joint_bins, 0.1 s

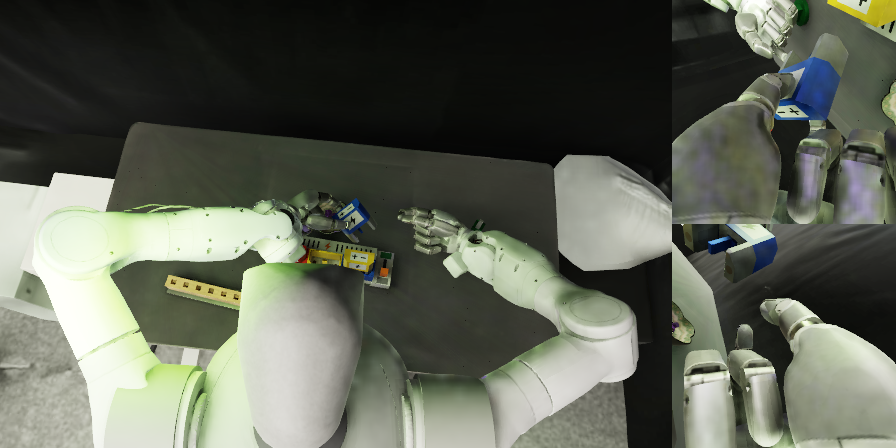R joints 92 -61 -41 86 15 30 15, 437 -199 170, 5 97 22, -44 -17 88, 20, tips -49 -76 197, -46 -102 196, -29 -73 101, -9 -77 96, 10 -85 87. L joints 115 -30 -36 110 -5 -30 -24, 415 -62 209, -12 -78 -61, 78 31 -54, 29, tips -45 78 195, -46 117 196, -23 80 98, -2 81 92, 15 86 84. Camera 33 -36 1199, 35 -1 -94, 1 -100 1

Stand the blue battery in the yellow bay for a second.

137 123 128 130 105 124 131 61 128 128 128 128 128 128 128 128 128 128 128 128 128 128 128 141 128 118 136 111 133 128 0 128 128 128 128 128 128 128 128 128 128 128 128 128 128 128
